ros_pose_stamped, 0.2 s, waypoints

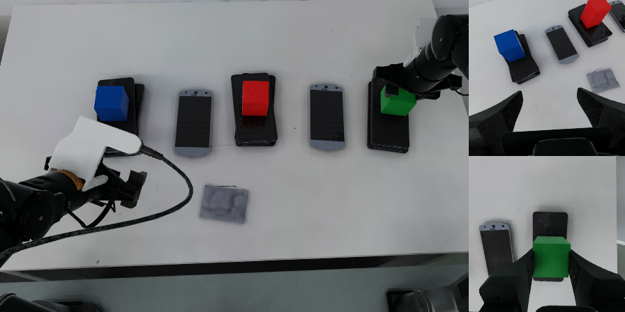R 392 -319 78, 22 -3 -98, -16 -99 -1, 48. L 230 196 118, 52 -21 -83, -38 -93 0, 93. Camera -13 11 728, 40 -2 -92, -2 -100 1
right_pose: {position: {x: 0.3921, y: -0.3188, z: 0.0784}, orientation: {x: 0.991, y: -0.079, z: 0.109, w: 0.005}}
right_gripper: {position: 0.0476}
left_pose: {position: {x: 0.2299, y: 0.1957, z: 0.1176}, orientation: {x: 0.938, y: -0.184, z: 0.289, w: 0.055}}
left_gripper: {position: 0.0929}

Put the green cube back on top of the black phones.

right_pose: {position: {x: 0.3872, y: -0.3183, z: 0.0717}, orientation: {x: 0.991, y: -0.076, z: 0.107, w: 0.010}}
right_gripper: {position: 0.0427}
left_pose: {position: {x: 0.2300, y: 0.1957, z: 0.1177}, orientation: {x: 0.938, y: -0.185, z: 0.289, w: 0.054}}
left_gripper: {position: 0.0938}
